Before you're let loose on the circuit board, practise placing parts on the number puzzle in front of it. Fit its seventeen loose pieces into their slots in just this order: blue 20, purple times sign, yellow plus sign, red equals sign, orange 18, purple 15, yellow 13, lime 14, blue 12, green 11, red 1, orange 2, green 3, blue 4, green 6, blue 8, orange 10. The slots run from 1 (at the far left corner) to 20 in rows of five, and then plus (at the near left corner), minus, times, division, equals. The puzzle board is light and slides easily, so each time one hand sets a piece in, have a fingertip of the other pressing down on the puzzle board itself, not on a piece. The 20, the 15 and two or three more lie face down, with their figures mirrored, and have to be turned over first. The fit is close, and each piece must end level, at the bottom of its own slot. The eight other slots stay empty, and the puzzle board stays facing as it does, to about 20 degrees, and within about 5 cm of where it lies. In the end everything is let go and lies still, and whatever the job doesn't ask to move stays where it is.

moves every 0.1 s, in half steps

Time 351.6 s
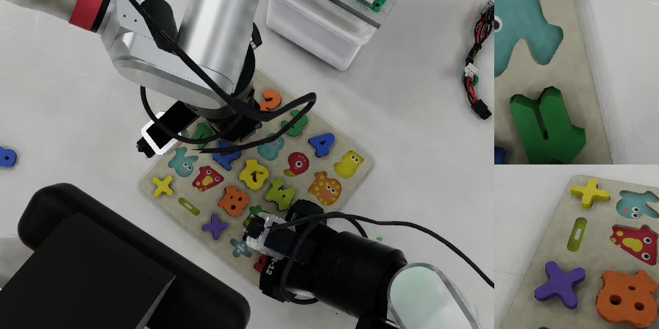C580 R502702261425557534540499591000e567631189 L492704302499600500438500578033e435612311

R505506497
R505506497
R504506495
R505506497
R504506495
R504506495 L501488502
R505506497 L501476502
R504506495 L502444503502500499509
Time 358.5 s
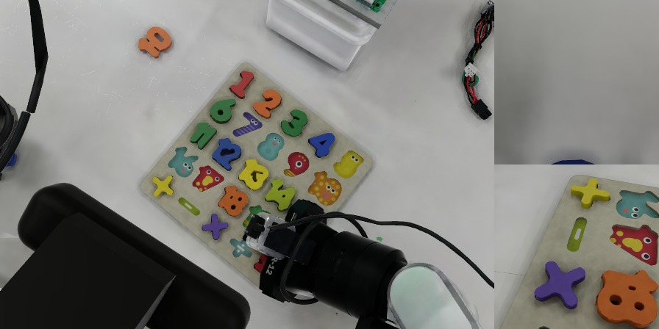C580 R502702261425557534540499591000e567631189 L419704286499600500528500596042e366609270

R504506495 L499500498498502501474
R504506495 L499500498498502501474
R504506495 L502500499500500500485
R504506495 L501500497500500500489
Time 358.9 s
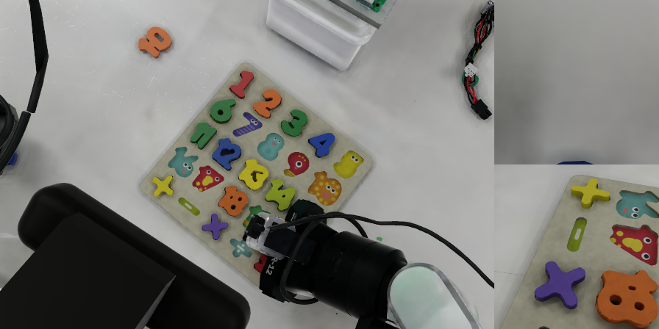C580 R502702261425557534540499591000e567631189 L419704286499600500529500596027e366608271

R504506495 L501500497500500500489
R504506495 L500500500500500500489
R504506495
R504506495
R505506497
R504506495
R504506495 L500488500
R504506495 L500476500
R504506495 L527446502494486494490
R504506495 L553422502489470490490
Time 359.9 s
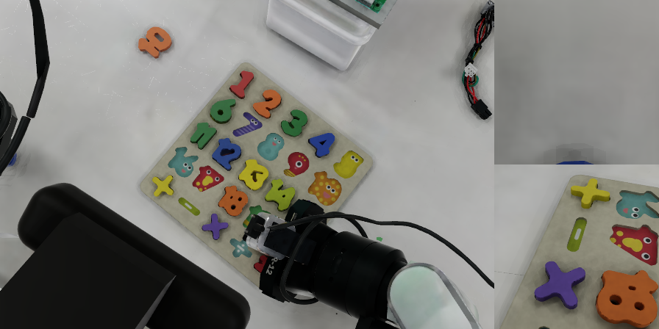C580 R502702261425557534540499591000e567631189 L422697285501600497521503598027e365606273

R505506497 L568412507488468489490
R504506495 L569412509488468489490
R504506495 L570410510490468488490e512472554
R504506495 L569410509491468486490e515464561
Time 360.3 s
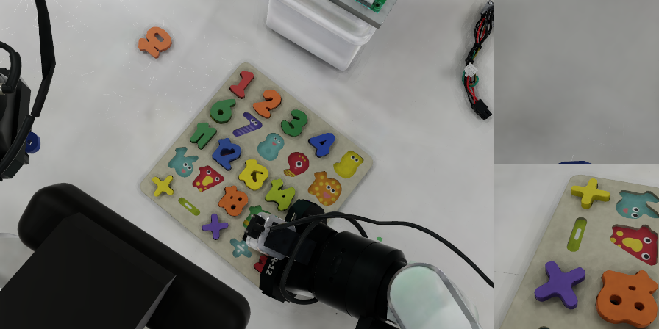C580 R502702261425557534540499591000e567631189 L436679286511599489496511599028e367603280

R504506495 L567410510491470489490
R505506497 L568412507488470489490
R504506495 L543446508495484492490e514478534
R504506495 L515482505e504476518
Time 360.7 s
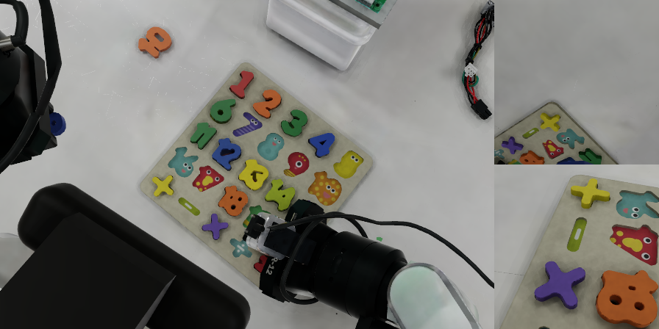C580 R502702261425557534540499591000e567631189 L447665287519597486481517597028e370600288

R504506495
R504506495
R504506495
R505506497
R504506495
R504506495
R504506495
R504506495 L504502500500498500490e503504501
R505506497 L514508503498492497490e507512503
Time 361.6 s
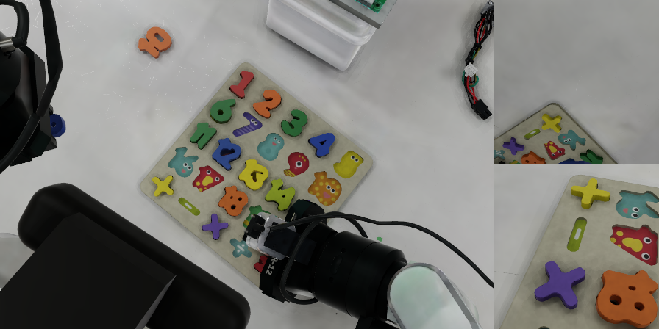C580 R502702261425557534540499591000e567631189 L447666286520597485480519596028e371600289

R505506497 L529516508494484494490e514526508
R504506495 L543526513492478495490e527538514
R504506495 L561534514490474495490e539548520
R504506495 L575538510484472493490e551554525
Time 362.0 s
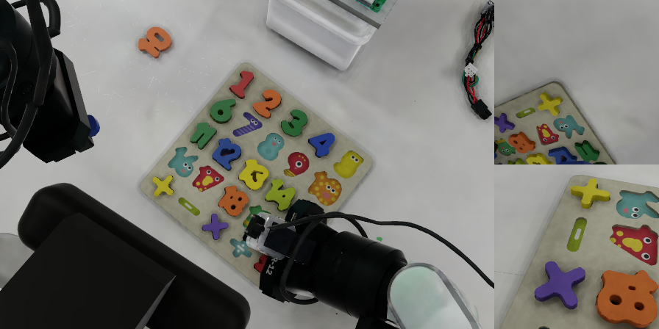C580 R502702261425557534540499591000e567631189 L457671287526595481464528589028e377607292

R505506497 L586542505482470495490e563556529
R504506495 L595546497483472499490e576554535
R504506495 L602548490485476502490e591548540
R504506495 L605548486489480505490e602540542
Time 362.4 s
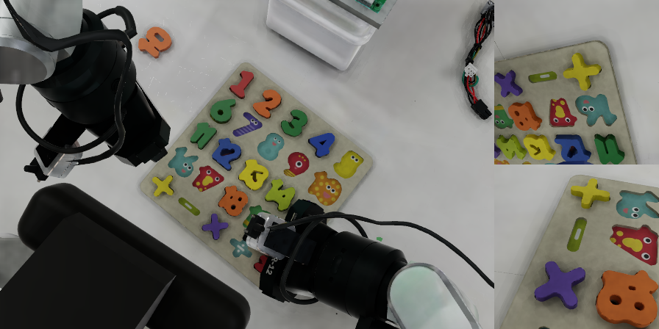C580 R502702261425557534540499591000e567631189 L476681285530592474446538575028e393617298

R504506495 L603548483493484507490e611528541
R504506495 L597550482497488511490e619516539
R505506497 L589548487504492514490e623504534
R504506495 L578544496511494514490e620492529
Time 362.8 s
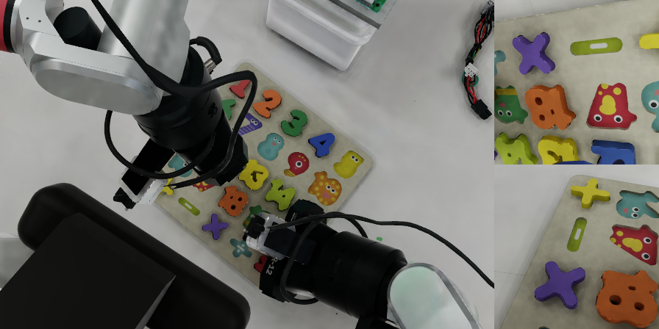C580 R502702261425557534540499591000e567631189 L494692281523594475435534568028e416620306

R504506495 L570538506518494514490e615482522
R504506495 L559534519523496514490e607476516
R504506495 L553526528524496511490e596470510
R504506495 L544520536524496508490e580468507
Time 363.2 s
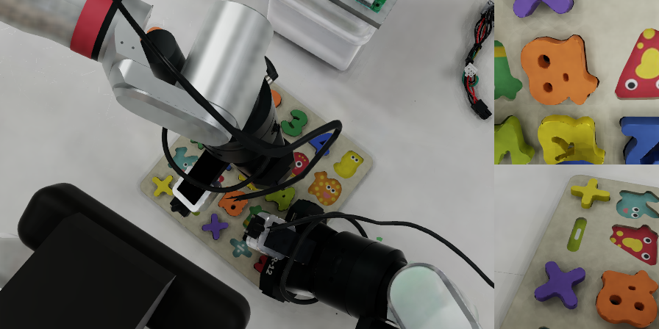C580 R502702261425557534540499591000e567631189 L505699285515598489429518568028e436616309

R504506495 L538512538524498504490e563472503
R504506495 L527506532520500502490e545478500
R504506495 L517502523512500500490e526486500
R504506495 L507500512e512494500
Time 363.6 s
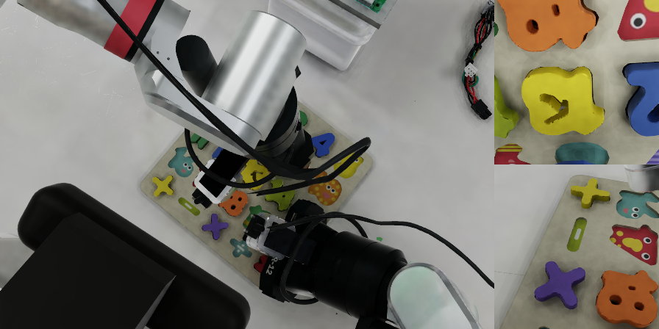C580 R502702261425557534540499591000e567631189 L509700290513599499428510568028e445612309

R505506497 L503500505
R504506495
R504506495
R504506495
R504506495
R504506495
R504506495
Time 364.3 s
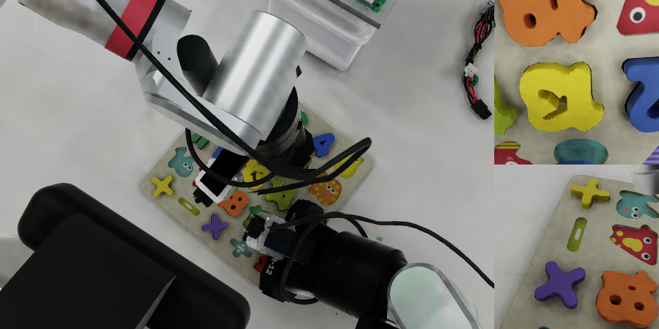C580 R502702261425557534540499591000e567631189 L510700290513599500428510568028e445611309

R504506495
R504506495
R504506495 L500504500
R505506497 L500506500
R505506497 L500506500
R504506495 L497508499
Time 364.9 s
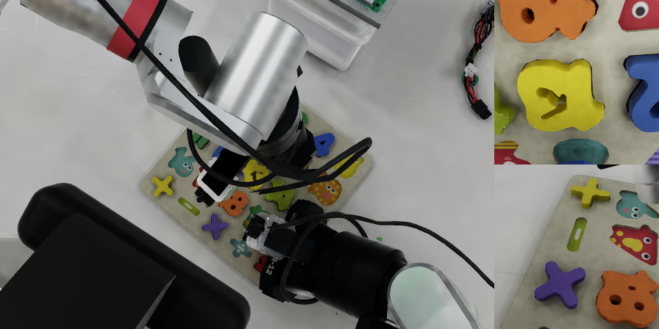C580 R502702261425557534540499591000e567631189 L510701290514599500428510568028e445612309

R505506497 L497508499
R504506495 L497506499
R504506495 L499506498
R504506495 L499508498
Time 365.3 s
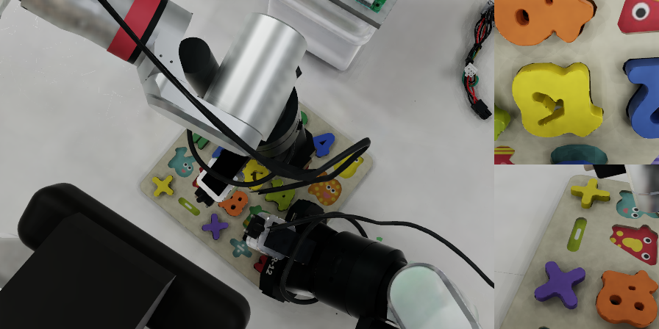C580 R502702261425557534540499591000e567631189 L510702291514599500428510568028e445612308

R504506495 L499508498
R504506495 L497506499
R504506495 L499508498
R504506495 L496506498
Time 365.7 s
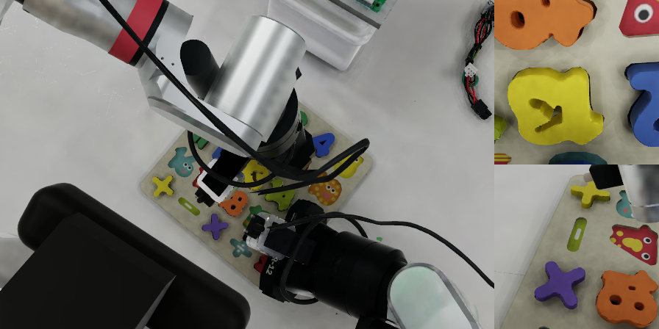C580 R502702261425557534540499591000e567631189 L510703291514599500428510568028e445613308

R505506497 L493502497
R504506495 L492502498
R504506495 L491502501
R504506495 L494502499500500504490
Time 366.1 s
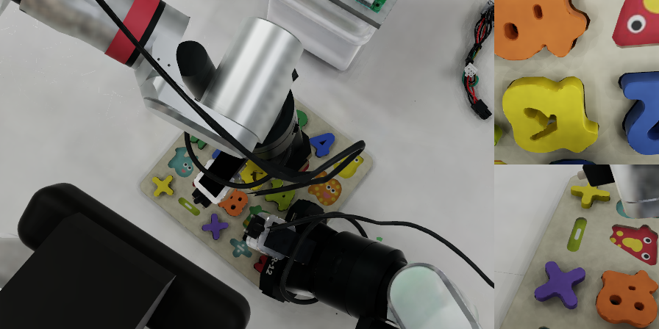C580 R502702261425557534540499591000e567631189 L509703290513599500428509569028e445613308

R504506495 L497502499500500507490
R504506495 L499500498498500508490
R504506495 L499500498498500508490
R504506495 L499502498498500508490
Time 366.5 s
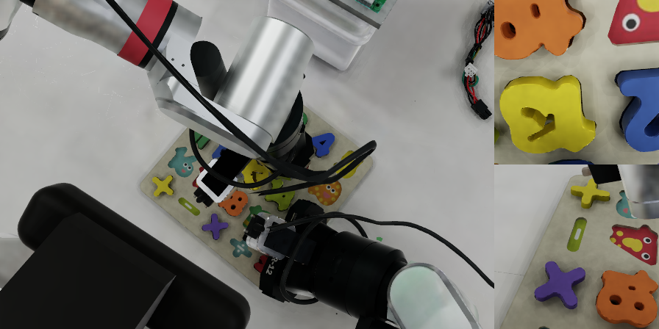C580 R502702261425557534540499591000e567631189 L509703290508600500428506569028e448613307

R504506495 L499502498498500508490
R504506495 L499502498499500510490
R504506495 L499502498499498510490
R504506495 L499502498500498507490
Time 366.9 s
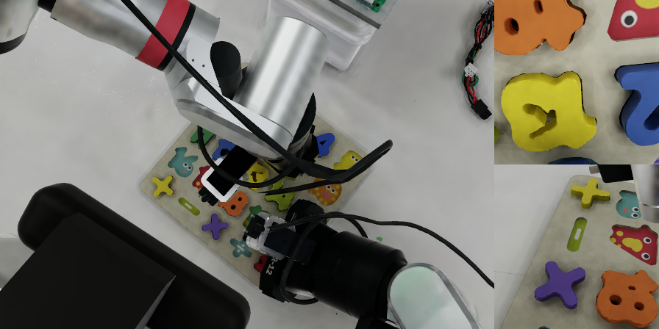C580 R502702261425557534540499591000e567631189 L509703291502600501428501569028e451613306

R504506495 L499502498500500507490
R504506495
R504506495 L499504498
R504506495 L498504497
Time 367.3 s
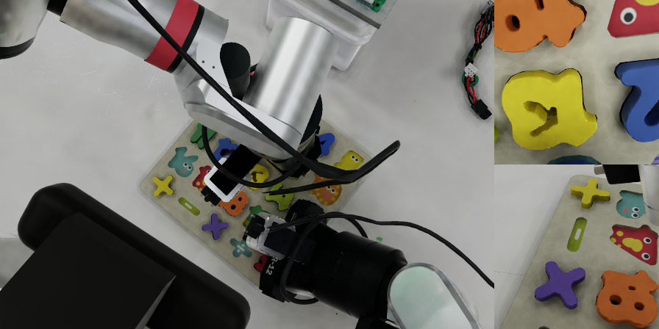C580 R502702261425557534540499591000e567631189 L509703291500600501428499569028e453613305

R504506495 L498506497
R504506495 L500500500
R504506495
R504506495
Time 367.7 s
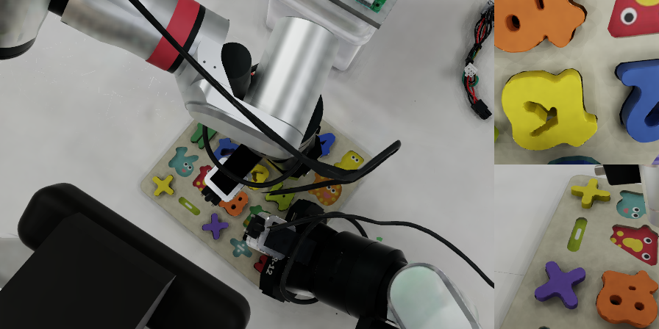C580 R502702261425557534540499591000e567631189 L509703291499600501428499569028e454612305

R504506495
R504506495 L500494500
R504506495 L500486500
R504506495 L499486498507500503490
R504506495 L498488497513500506490
R504506495 L498490497516502507490
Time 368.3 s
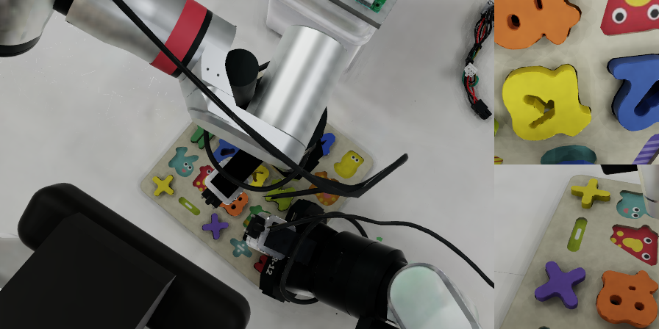C580 R502702261425557534540499591000e567631189 L509701291497600507427493568028e455611305

R504506495 L499490498516500507490
R504506495 L500494500509500504490e521484496
R504506495 Le513486501
R504506495
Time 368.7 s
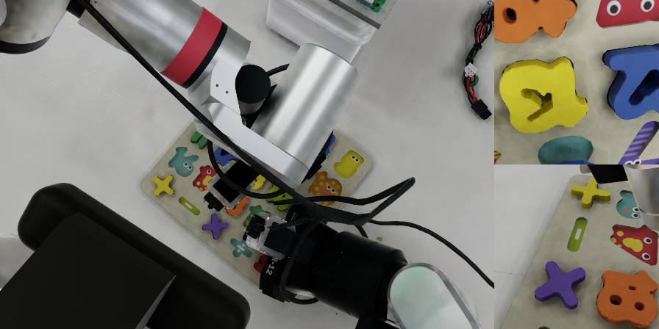C580 R502702261425557534540499591000e567631189 L509700291495599514428487568028e459609304

R504506495 L498500497
R504506495 L497500495
R504506495 L498500497
R504506495
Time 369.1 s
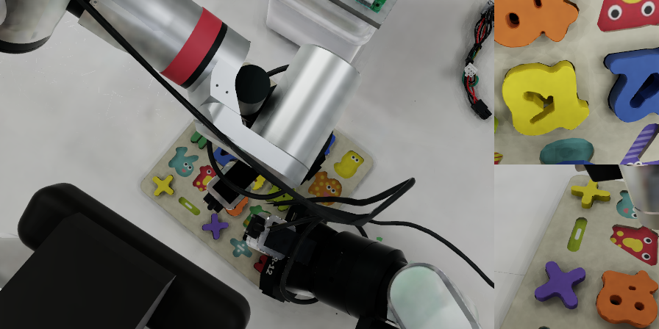C580 R502702261425557534540499591000e567631189 L509700291495599513428487568028e459609304

R504506495
R504506495
R504506495 L500504500
R504506495 L500506500
R504506495 L497506499
R504506495 L499508498
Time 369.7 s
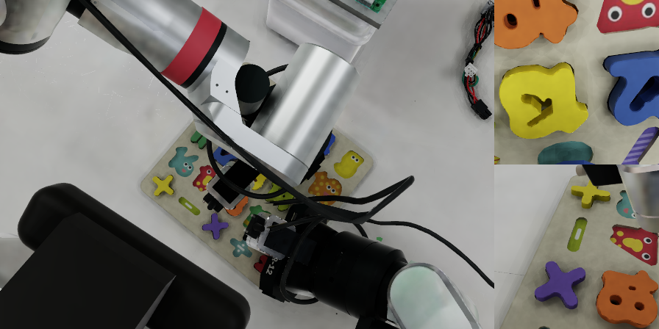C580 R502702261425557534540499591000e567631189 L509701291494599513427487568028e459609304

R504506495 L500508500e511490498
R504506495 L500508500e512488500
R504506495 L501504502
R504506495 L500506500
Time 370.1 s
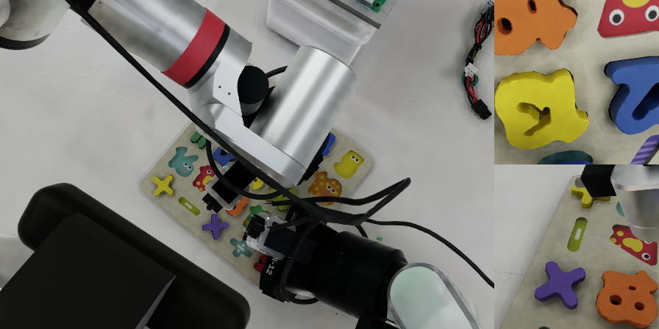C580 R502702261425557534540499591000e567631189 L509702291494599513428487568028e460608304

R504506495 L501504497
R504506495 L501506497
R504506495 L500508500
R504506495 L501506497
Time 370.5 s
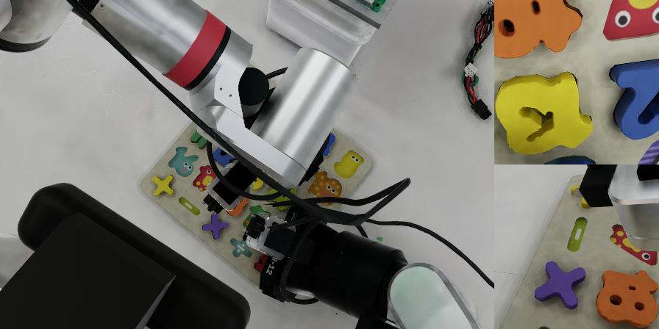C580 R502702261425557534540499591000e567631189 L509703291494599513427487568028e460608303

R504506495 L501502494
R504506495 L501502494e511492498
R504506495 L502502496e511490498
R504506495 L502500496497502499490
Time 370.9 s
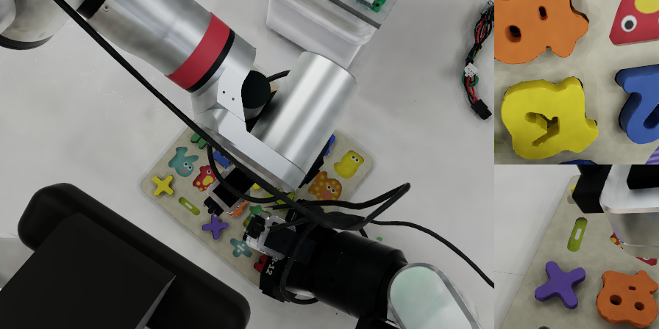C580 R502702261425557534540499591000e567631189 L509703290494599513428487568028e461608303

R504506495 L501502497494500499490
R504506495 L500502500493500497490
R504506495 L500502500492500495490
R504506495 L500500500491500496490
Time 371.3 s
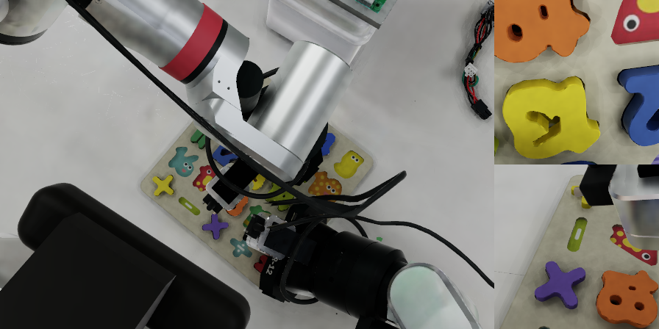C580 R502702261425557534540499591000e567631189 L509704290497600508428492569028e459607304

R504506495 L500500500492500498490
R504506495 L500502500493500497490
R504506495 L500502500493500497490
R504506495 L500502500493498497490
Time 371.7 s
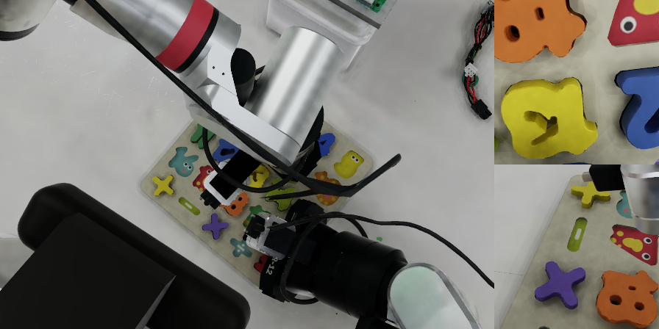C580 R502702261425557534540499591000e567631189 L509704290498600503428497569028e457608305

R504506495 L500500500493498497490
R504506495 L500502500
R504506495 L501502502
R504506495
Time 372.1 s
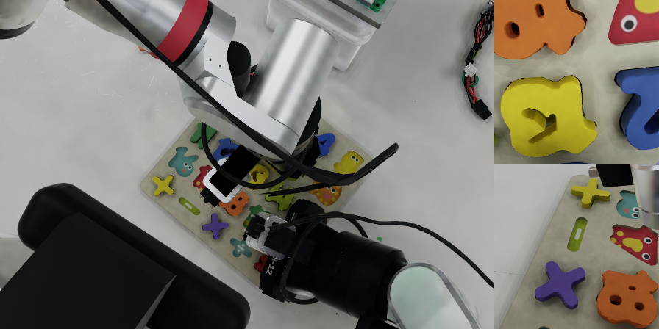C580 R502702261425557534540499591000e567631189 L509704290499600501427499569028e456608306

R504506495 L500502500
R504506495
R504506495
R504506495
R504506495
R504506495
R504506495
R504506495
R504506495
R504506495 L500502500500500500514
R504506495 L500502500500500500506
